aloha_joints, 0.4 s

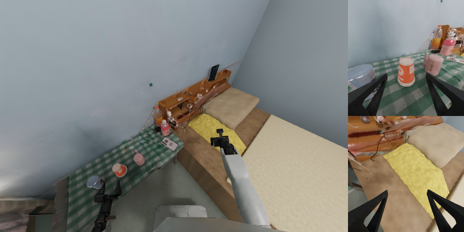R joints 6 -10 0 98 1 -40 1, 596 -299 185, 78 -8 -62, 2 -99 16, 89. L joints -37 0 29 -90 20 -30 23, 280 487 125, 98 18 -4, 18 -98 0, 89. Torso joints -205. Base. Camera 158 60 915, 69 1 -72, 1 -100 0
[-0.653, 0.007, 0.499, -1.573, 0.341, -0.523, 0.405, 0.98, 0.101, -0.167, -0.007, 1.703, 0.011, -0.705, 0.018, 0.99, -0.205, 0.000, 0.000, 0.000]

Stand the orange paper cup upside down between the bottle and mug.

done
